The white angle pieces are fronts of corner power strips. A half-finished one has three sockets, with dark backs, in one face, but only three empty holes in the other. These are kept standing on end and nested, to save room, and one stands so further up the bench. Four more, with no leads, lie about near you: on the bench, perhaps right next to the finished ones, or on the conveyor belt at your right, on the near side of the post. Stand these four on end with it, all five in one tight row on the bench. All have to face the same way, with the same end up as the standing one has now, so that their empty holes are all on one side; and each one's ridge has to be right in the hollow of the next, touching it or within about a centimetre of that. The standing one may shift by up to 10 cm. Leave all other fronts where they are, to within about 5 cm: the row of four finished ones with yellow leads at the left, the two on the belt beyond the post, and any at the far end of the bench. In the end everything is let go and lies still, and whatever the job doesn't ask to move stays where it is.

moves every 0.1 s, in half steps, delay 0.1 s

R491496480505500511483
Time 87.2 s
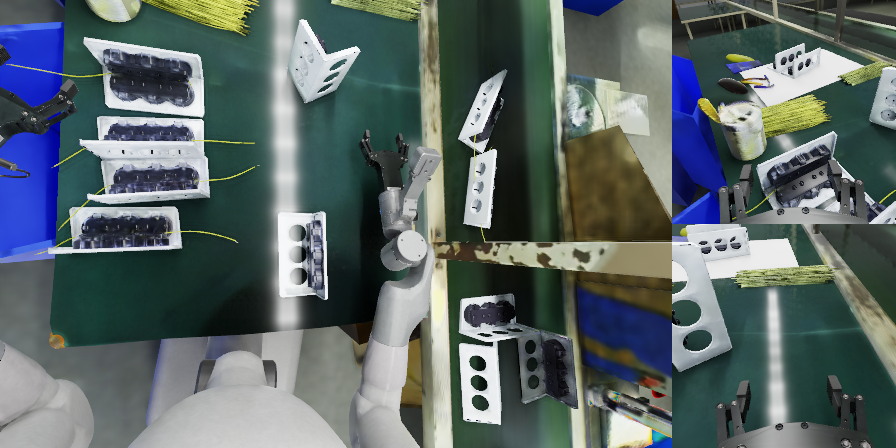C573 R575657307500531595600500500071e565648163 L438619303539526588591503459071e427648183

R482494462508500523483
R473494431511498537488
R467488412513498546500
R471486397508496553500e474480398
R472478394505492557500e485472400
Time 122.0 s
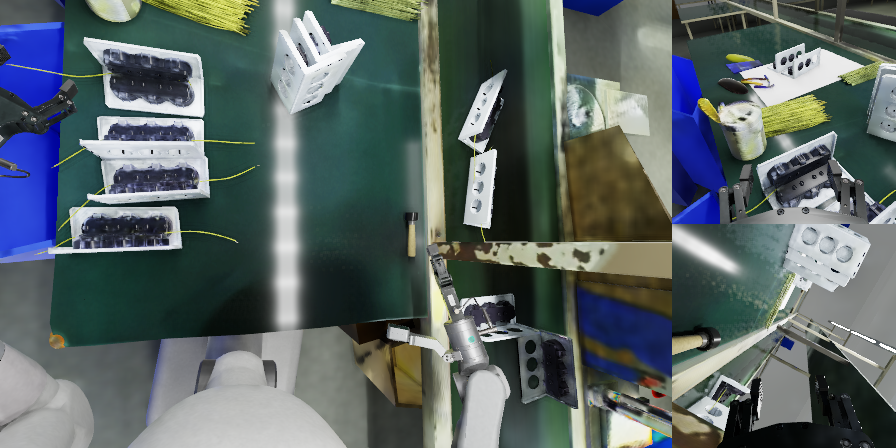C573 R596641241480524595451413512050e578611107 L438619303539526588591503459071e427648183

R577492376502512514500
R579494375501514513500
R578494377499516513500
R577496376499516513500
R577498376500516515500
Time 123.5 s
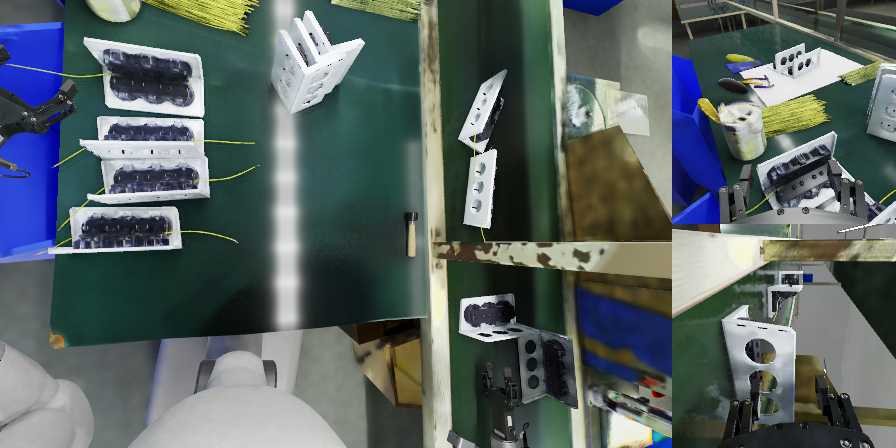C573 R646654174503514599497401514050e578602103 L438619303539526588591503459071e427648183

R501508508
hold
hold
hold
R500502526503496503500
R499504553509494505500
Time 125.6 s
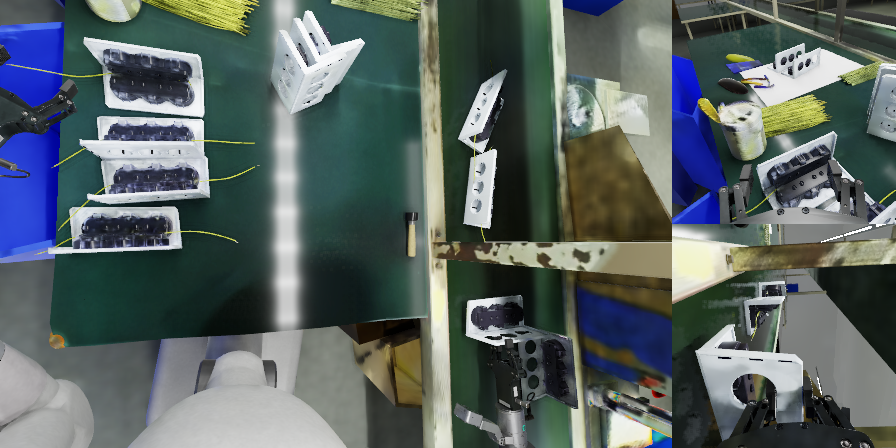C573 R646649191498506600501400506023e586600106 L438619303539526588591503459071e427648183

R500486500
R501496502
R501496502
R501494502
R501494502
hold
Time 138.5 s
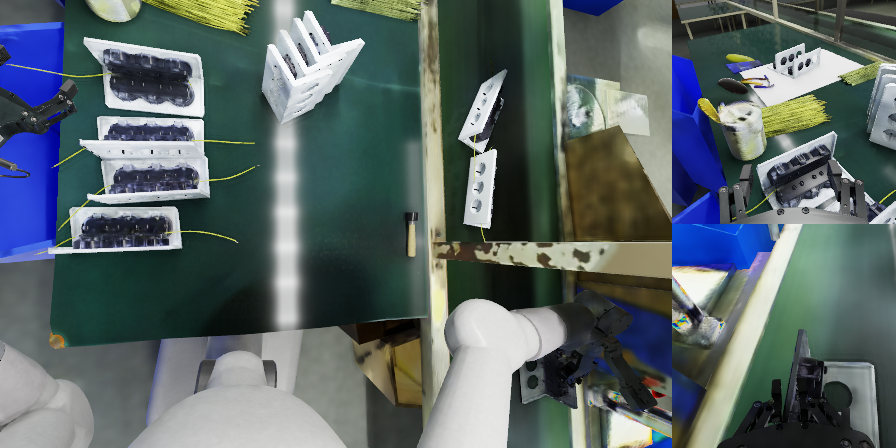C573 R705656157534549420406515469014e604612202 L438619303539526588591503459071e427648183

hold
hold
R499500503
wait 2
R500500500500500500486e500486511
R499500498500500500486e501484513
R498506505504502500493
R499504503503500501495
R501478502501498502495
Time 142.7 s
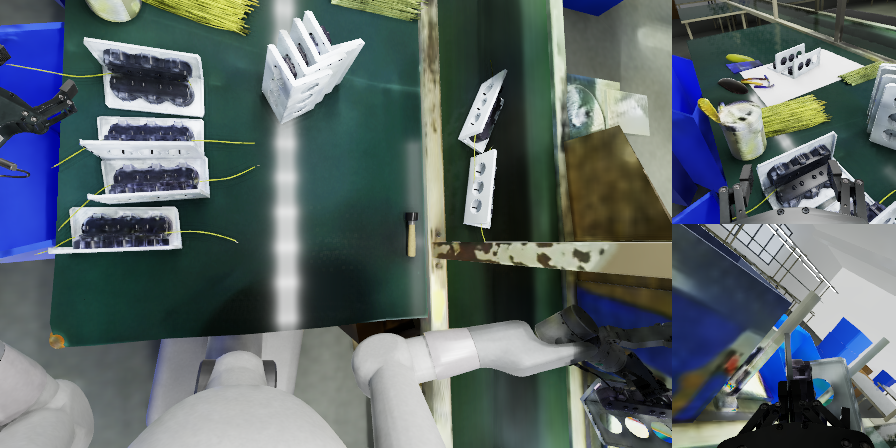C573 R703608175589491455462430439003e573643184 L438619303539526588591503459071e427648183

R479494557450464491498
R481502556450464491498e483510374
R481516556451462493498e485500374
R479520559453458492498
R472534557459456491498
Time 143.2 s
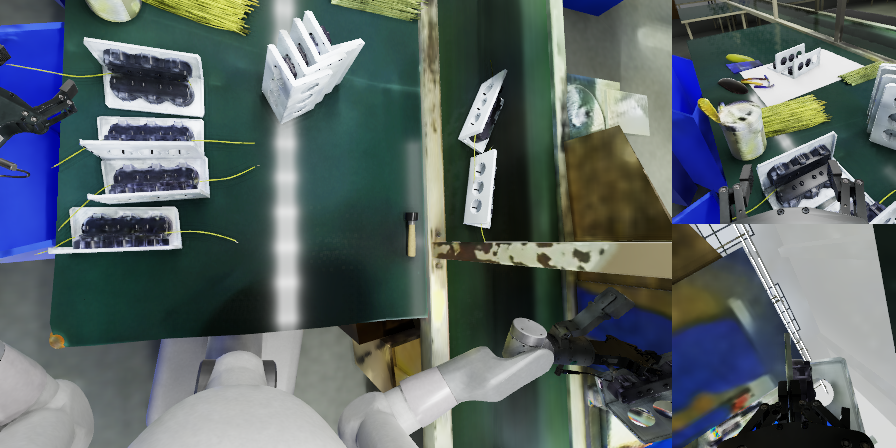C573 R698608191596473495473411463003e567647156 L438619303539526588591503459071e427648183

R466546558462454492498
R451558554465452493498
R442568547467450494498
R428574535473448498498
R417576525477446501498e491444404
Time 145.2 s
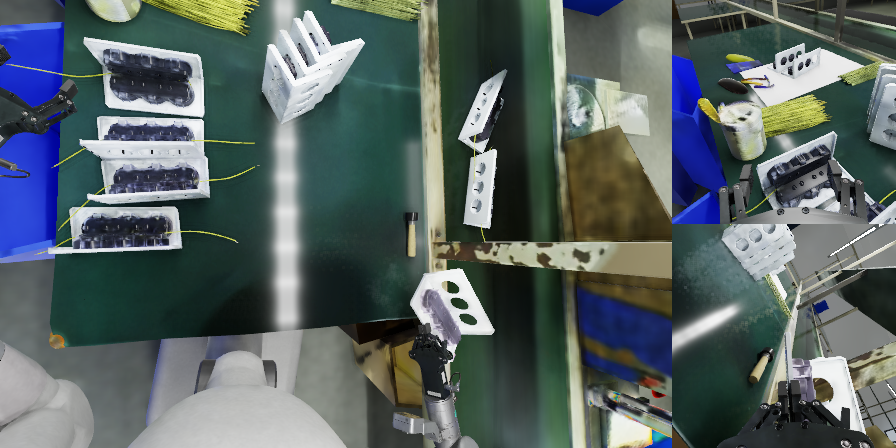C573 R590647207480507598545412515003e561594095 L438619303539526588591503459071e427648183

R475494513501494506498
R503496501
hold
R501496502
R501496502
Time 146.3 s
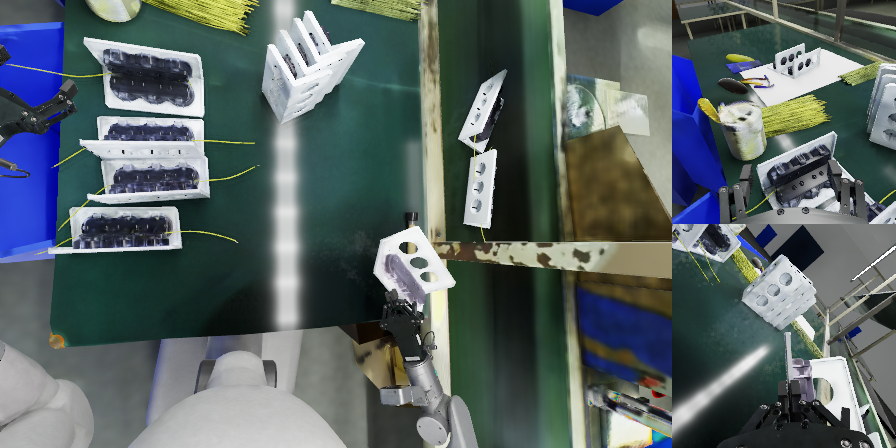C573 R572645224464505593557422526003e579594100 L438619303539526588591503459071e427648183

R425460619488482523498
R431452619484482520498
R436446621483484516498
R444438613480488513498
R448432603479490511498
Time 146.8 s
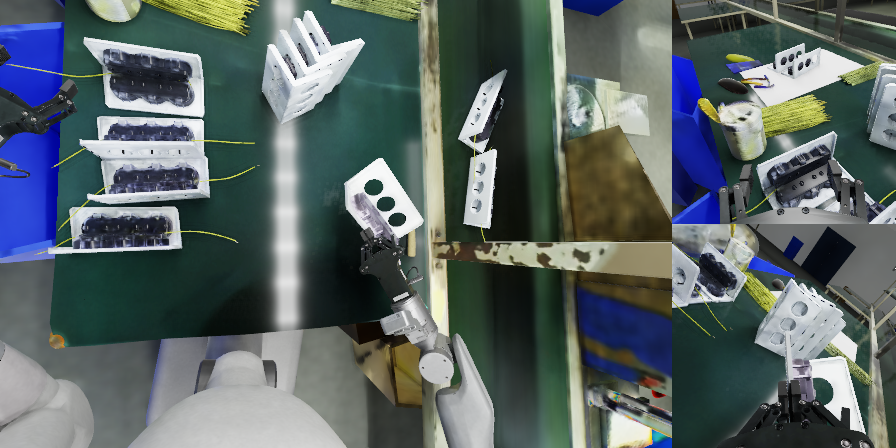C573 R554636257451512586568444547003e604605124 L438619303539526588591503459071e427648183

R454430585479492507498e545524605
R457430573480494504498e535520602
R462430558482496503498
R465434545482496499498
R467440536483496496498
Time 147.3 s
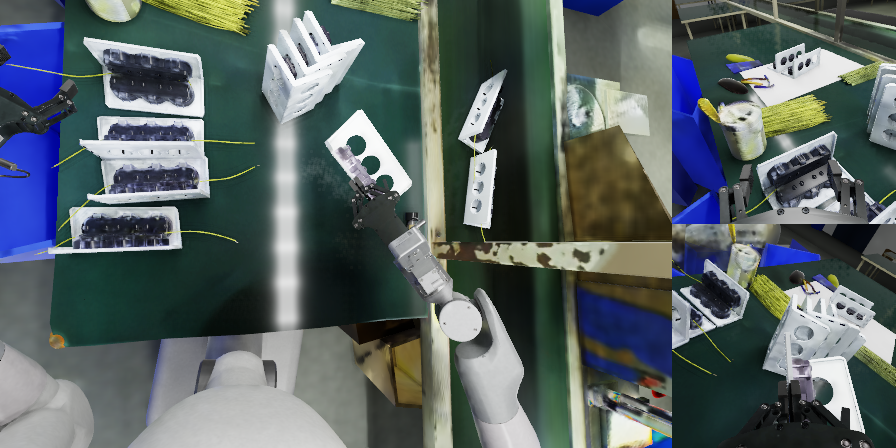C573 R544623275446529579569461561003e614610149 L438619303539526588591503459071e427648183

R468440531483496496498
R466446528484496494498
R465450526485496491498
R465458524484492487498
R462462523485490485498
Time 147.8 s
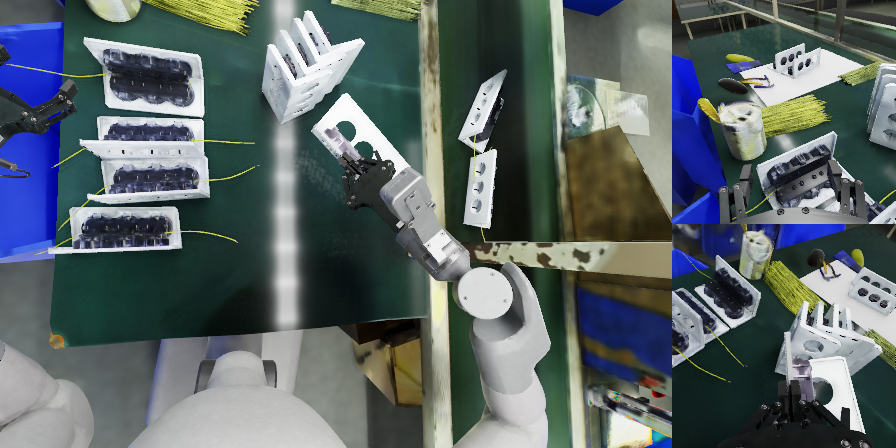C573 R536613281446547570565470570003e615611173 L438619303539526588591503459071e427648183

R467472525487490480498
R468482522487486475498
R481494521487484471498e499418583
R487502521488482466498e500406572
R504512514485482461498
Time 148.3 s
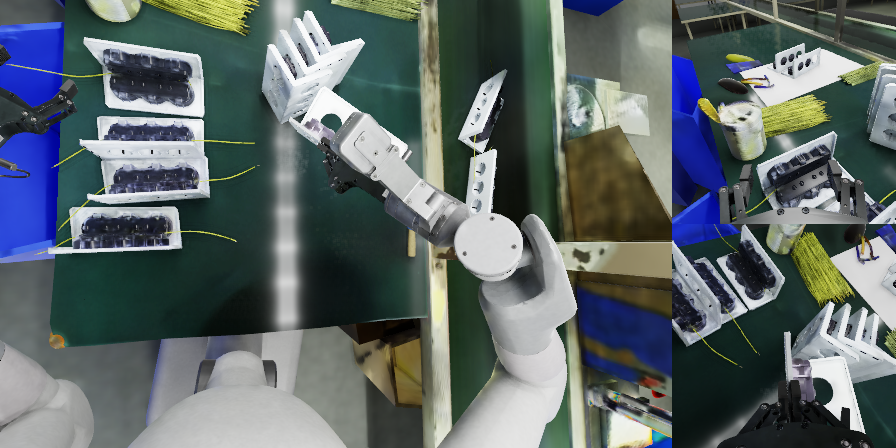C573 R529612284451568555549469582003e613599197 L438619303539526588591503459071e427648183

R510516509484482457498
R521522504482486453498
R527524502483486451498
R507524512484488448498
R486522523483490444498
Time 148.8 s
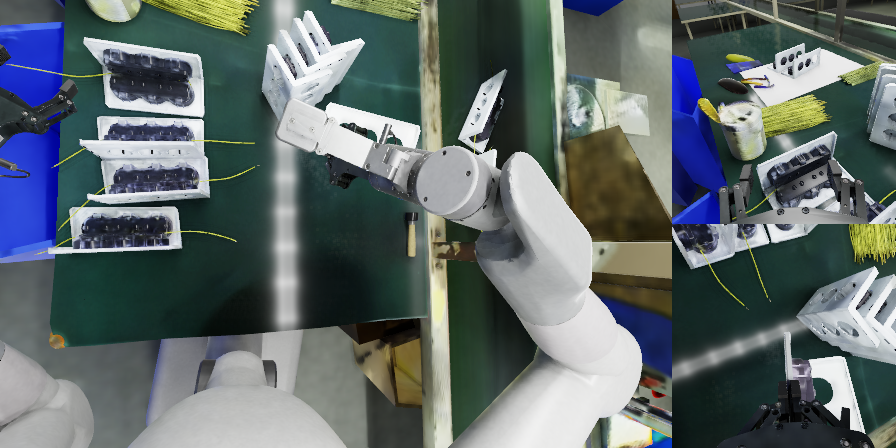C573 R532619284477591535523470593003e606575212 L438619303539526588591503459071e427648183

R467526529483492444498e373378585
R466530536486494443498e346386572
R513552525487500445498
R554578505485504450498
R593586484483510460498
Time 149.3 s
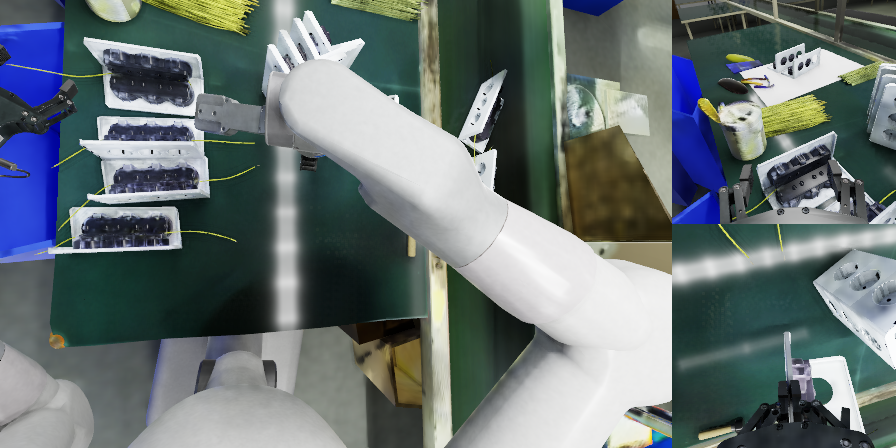C573 R527628289516596521506478597003e580553228 L438619303539526588591503459071e427648183

R605580466480514469498
R600572455482518473498e486494502
R589566449485520474498e476492506
R564542462492516475498
R542534467495514483498
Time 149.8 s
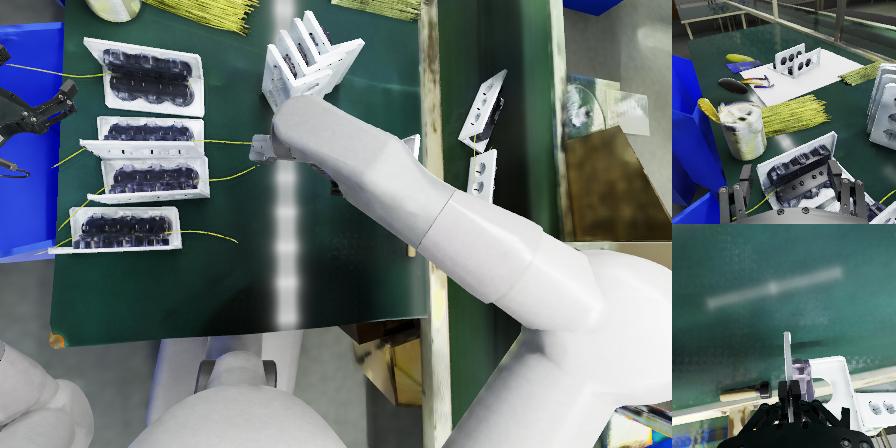C573 R552649279546589500516492598003e573553231 L438619303539526588591503459071e427648183

R517518480496506491498
R509502496
R502496504
hold
hold
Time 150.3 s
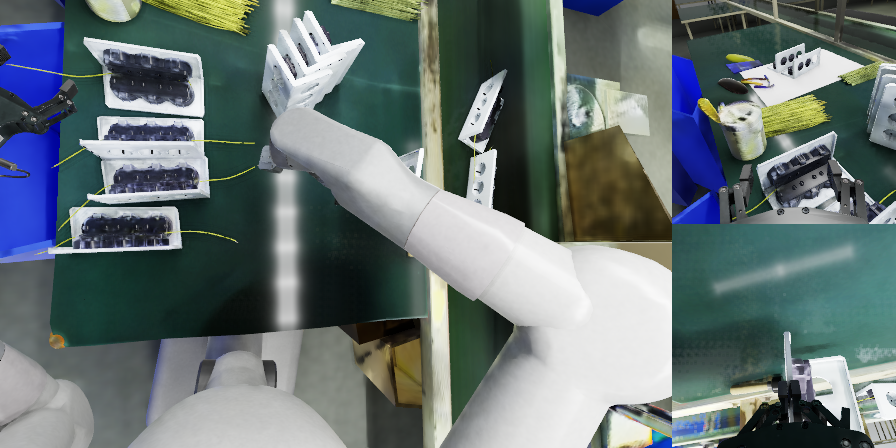C573 R556653275551586496519493598003e570553232 L438619303539526588591503459071e427648183

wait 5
R499516498
R500532496
R501534491
R502524495
R499518498
R499516498
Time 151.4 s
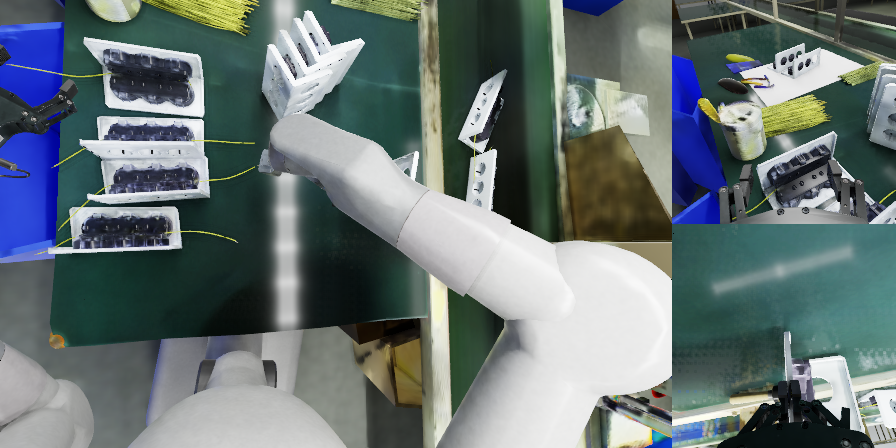C573 R556658275551586496519493598003e569555233 L438619303539526588591503459071e427648183

R499510498
R501506497
R500504496
R500504496
R500504496
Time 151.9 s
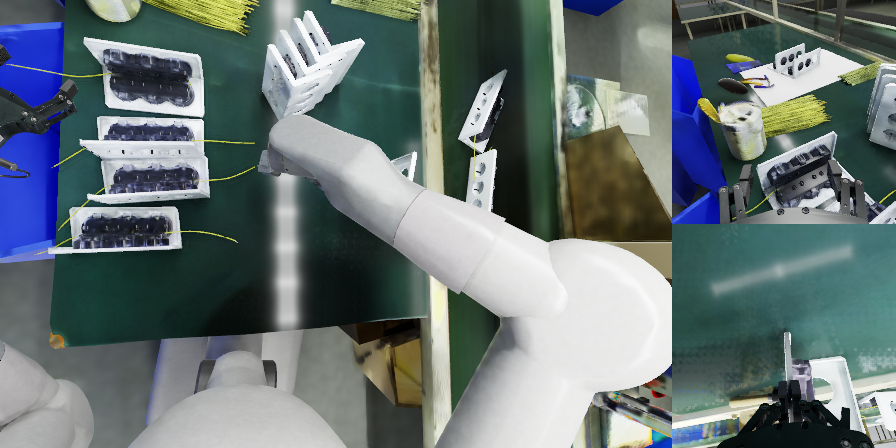C573 R556659275551586497519492598003e568556233 L438619303539526588591503459071e427648183

R500504496
R500504496
R501502497
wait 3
R499502498498500501518
R499502498498500501518
R487480501500500500515
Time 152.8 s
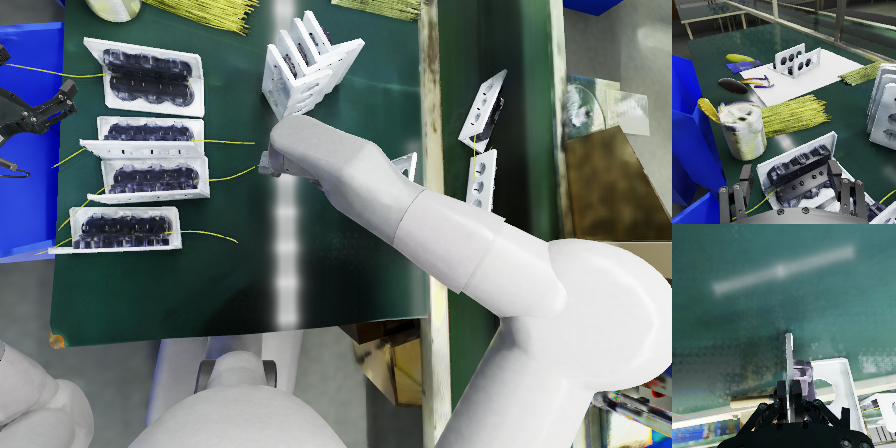C573 R556660274551586496519494598011e568555233 L438619303539526588591503459071e427648183

R475454507
R467438510
R463434509e456442484
R456450514503496518528e492454482
R454466524509492531528
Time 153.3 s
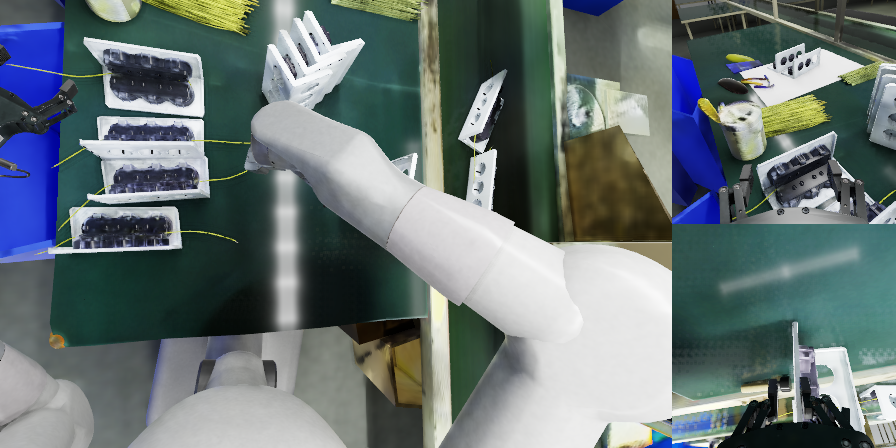C573 R548650274549587495519495598024e565549231 L438619303539526588591503459071e427648183

R445494513509496546519
R432514503508496555500
R438526492510500559500
R442530486510504559500
R457530475510508559500e608564452
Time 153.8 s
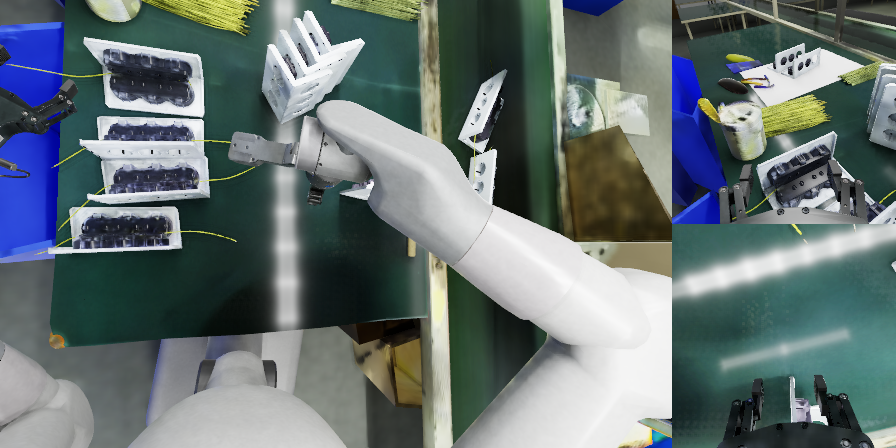C573 R533651276507600505518494598047e585555225 L438619303539526588591503459071e427648183

R470530470511512556500e603564436
R484528472512516554500
R484532472512518554500
R492534477511524552500
R496534480511526552500
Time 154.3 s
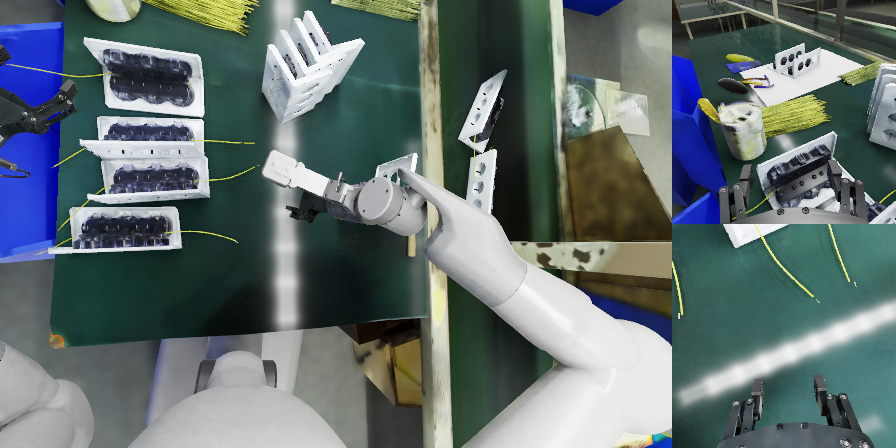C573 R526658271464592517531494595047e608571211 L438619303539526588591503459071e427648183

R510528478514528548500
R523524473513528546500
R542514471514528542500
R558508473515528535500
R579492475518528532500
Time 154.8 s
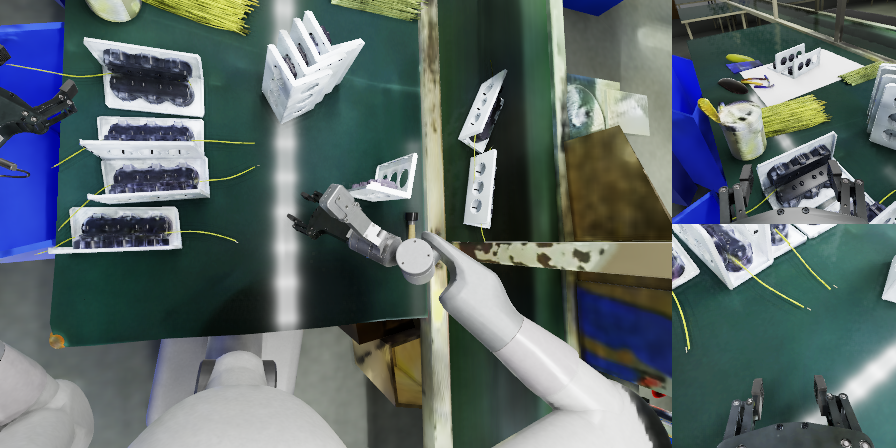C573 R530663266434562543555501583047e621583184 L438619303539526588591503459071e427648183

R593482478519528529500
R611470481521526524500
R622460480523524518500
R631452485523524514500
R629448486524524509500
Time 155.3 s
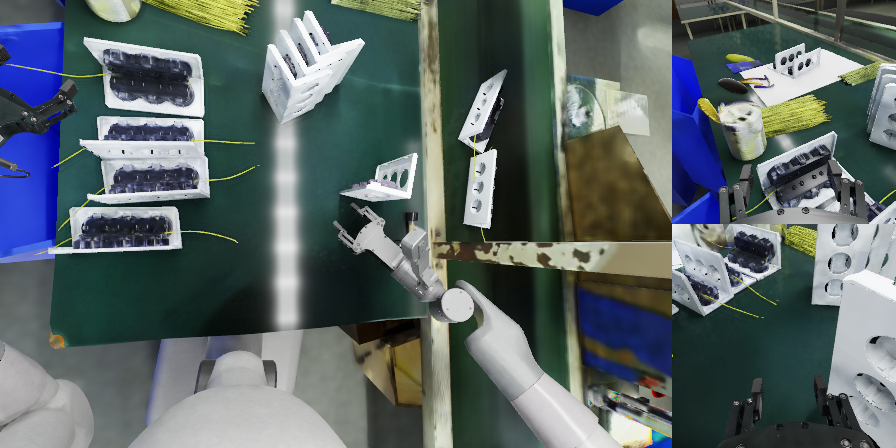C573 R554653261434534568572501569047e624579161 L438619303539526588591503459071e427648183

R617446494522520506500
R605446496519518503500
R577454506516514502500
R554464514513510501500e498488494
R524480511508504499500e500492504
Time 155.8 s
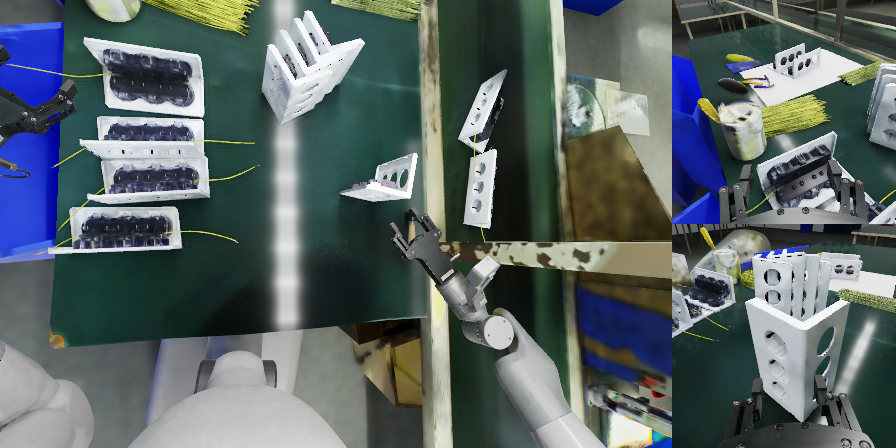C573 R578640260444517581582494557047e623574149 L438619303539526588591503459071e427648183

R509500501
hold
hold
R503498503
hold
hold
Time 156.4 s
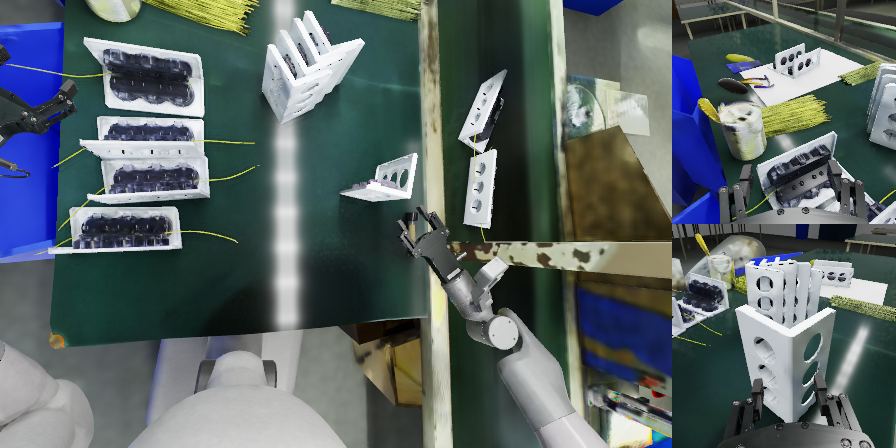C573 R581639261445516582582493556047e623573149 L438619303539526588591503459071e427648183

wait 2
R489502520501500502500
R479506537
R472508547502498504500
R474508546
R479506537
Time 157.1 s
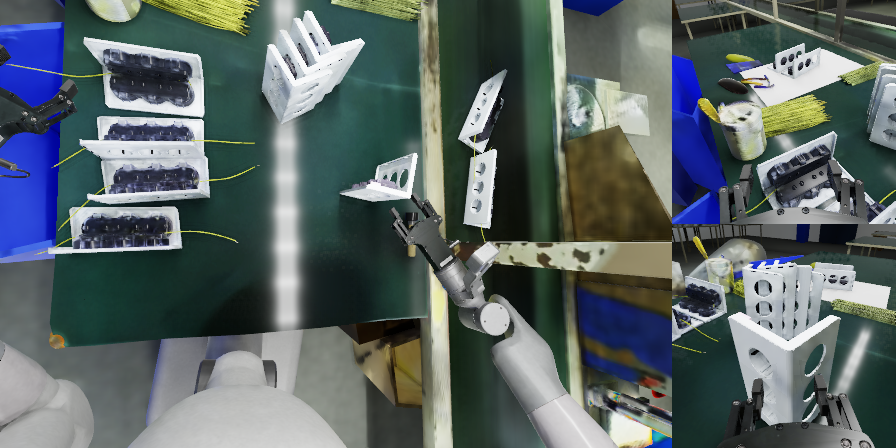C573 R577641268445515582582493556047e624576155 L438619303539526588591503459071e427648183

R483502527501500502500
R487502521
R488502518
R494502511500500500493
R498500505500500500493
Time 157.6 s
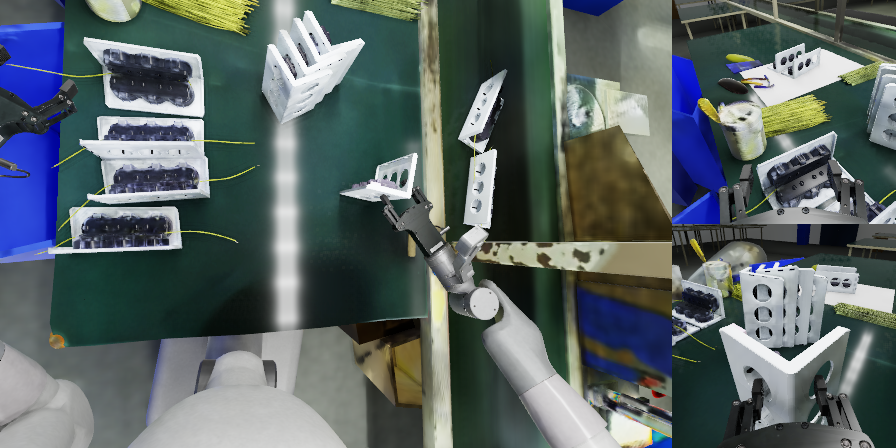C573 R573641274445514582582494557047e624579161 L438619303539526588591503459071e427648183

R499500503500500500460
R499500503500500500460
R501500502498500501468
R501500502498500501468
R501474502506506498468
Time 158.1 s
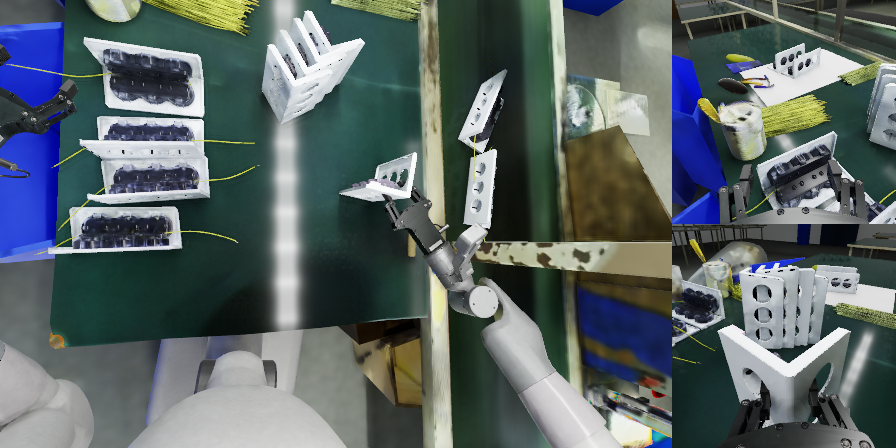C573 R572641275444514582582494557033e624580161 L438619303539526588591503459071e427648183

R503448501512514497490
R474448505514514498490
R447464508516510497490
R415482515516506497490
R400492521518506497490
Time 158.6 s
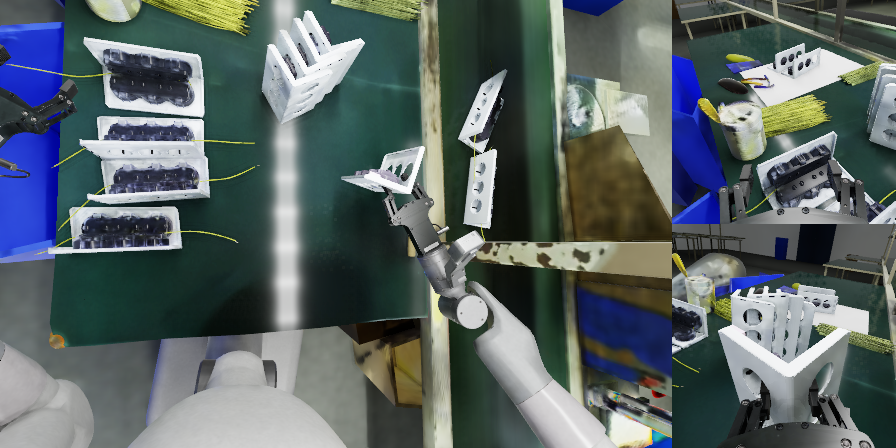C573 R567633277454506589587484546033e624580162 L438619303539526588591503459071e427648183

R391498525519506498490
R391500525518508501490
R388502522516512502490
R384502519519514503490e455598582
R382504518516520506490e434614580
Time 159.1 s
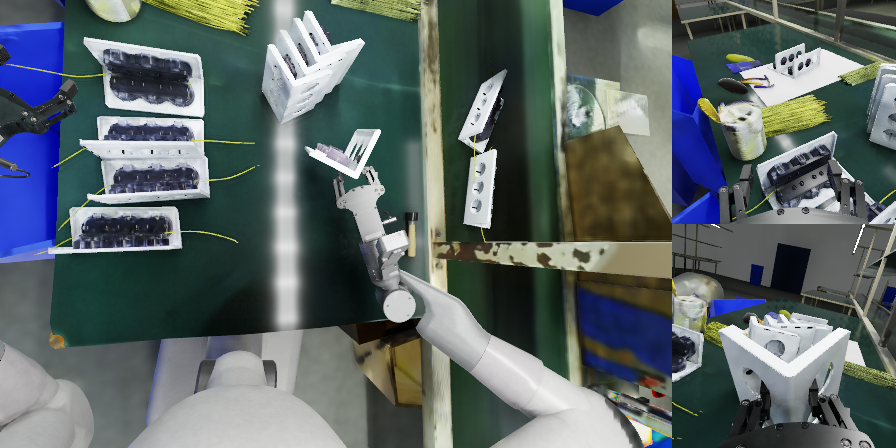C573 R543631284465491593591474532033e619595182 L438619303539526588591503459071e427648183

R390512519510528509490
R391506520504532509490
R398504526497534512490
R415504541486536517490e367610529
R433504552476540521490e358602509
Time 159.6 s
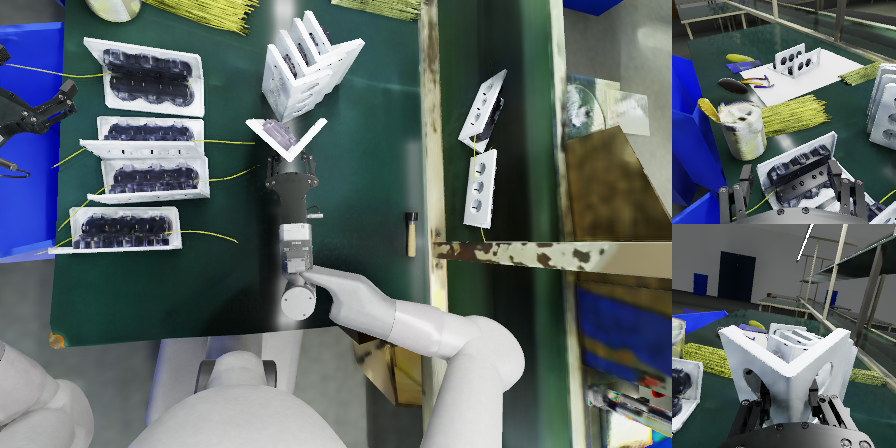C573 R517633291493485599598479503033e596621201 L438619303539526588591503459071e427648183

R468514548471540523490
R481512543473534523490
R496508532480526515490e408542483
R500510520486520513490
R501512508492510506490
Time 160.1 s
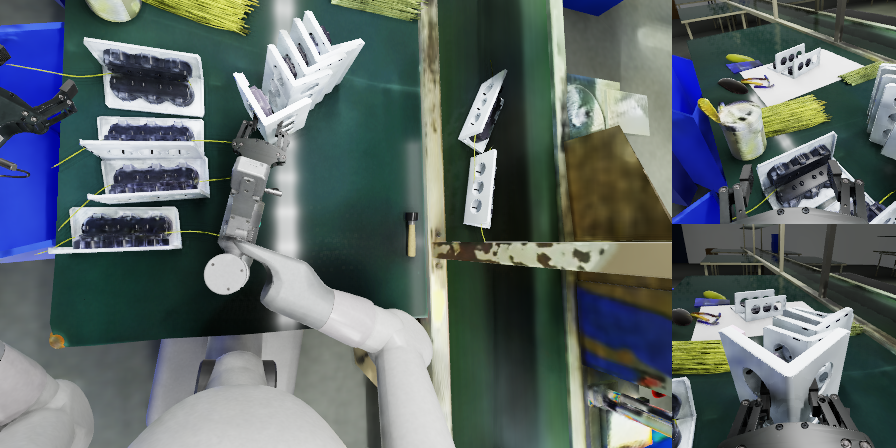C573 R511635301524507597597493477033e568637202 L438619303539526588591503459071e427648183

R499504503
hold
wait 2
R507510521
R514520544498498501490
R517516545e486508488
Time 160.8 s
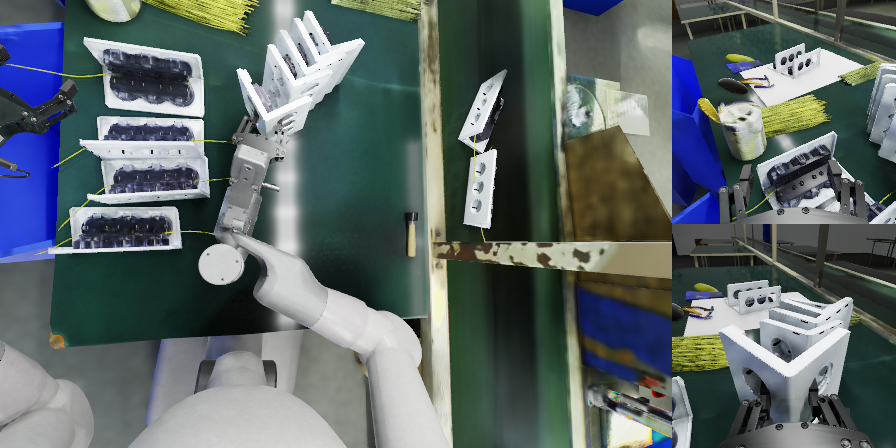C573 R512638305525510596597494475033e564639201 L438619303539526588591503459071e427648183

R516510537e480514483
R507514521
R506506515
R501498513
R501498513e485508491
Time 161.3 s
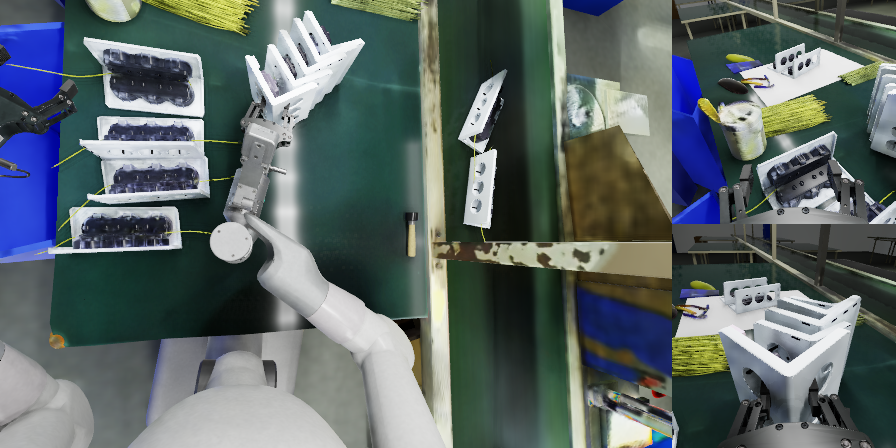C573 R515640311526510596597493475033e562640200 L438619303539526588591503459071e427648183

R502500510501500502506e483510486
R501508502
R500506500
hold
hold
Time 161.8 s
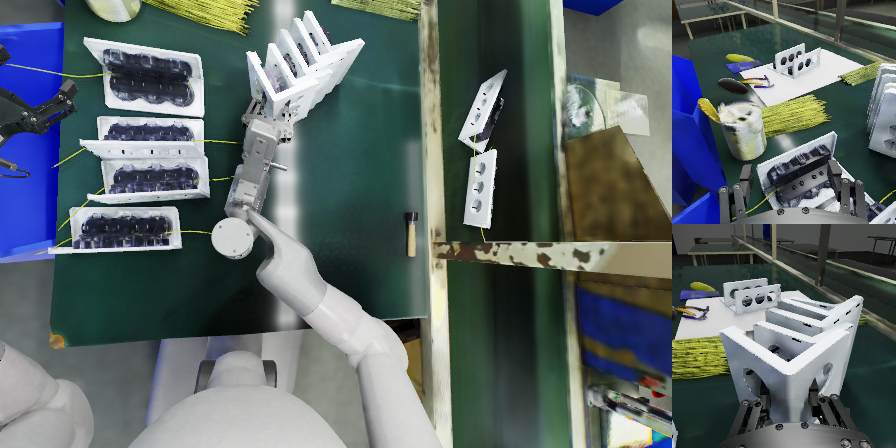C573 R515641313525510596597494475033e559641198 L438619303539526588591503459071e427648183

hold
R500502500500500500518
R500502500500500500518
R496500486500500500514
R491498473
R483494446500500500520e490520456
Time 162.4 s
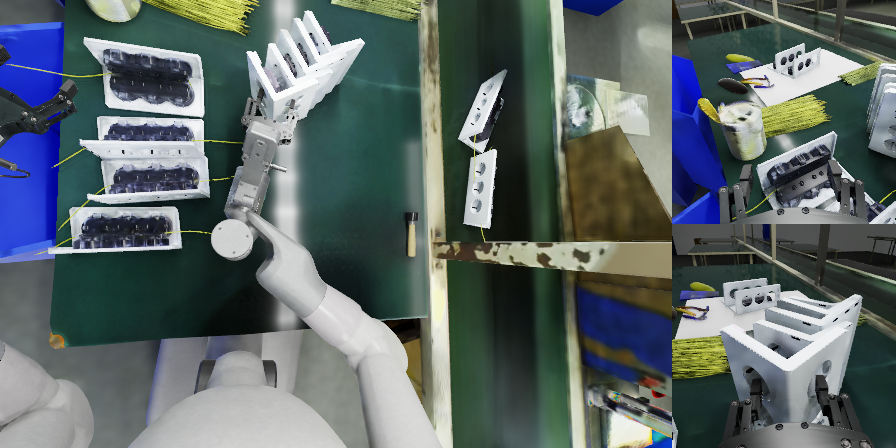C573 R515641312526510596597495475050e559641197 L438619303539526588591503459071e427648183

R481492425500500500520e487526440
R476486413499500503514
R475472411
R479462431e478518444
R485460450e470516445
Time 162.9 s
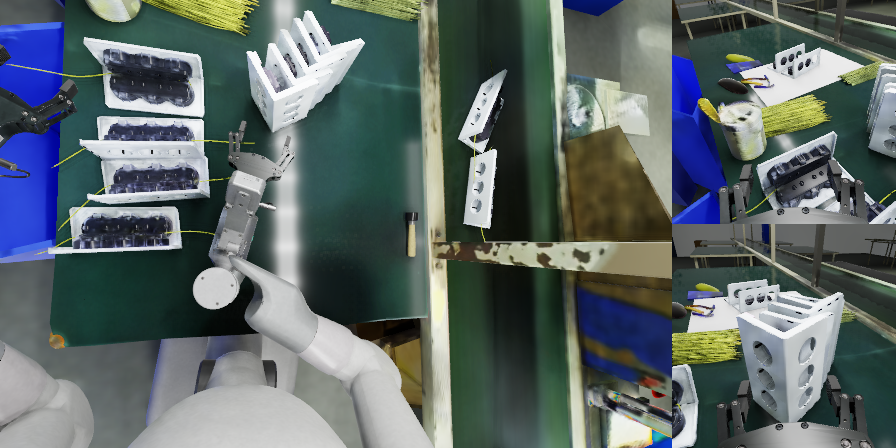C573 R510635294526509596597494475070e557646186 L438619303539526588591503459071e427648183

R493480473
R498494490
hold
hold
hold
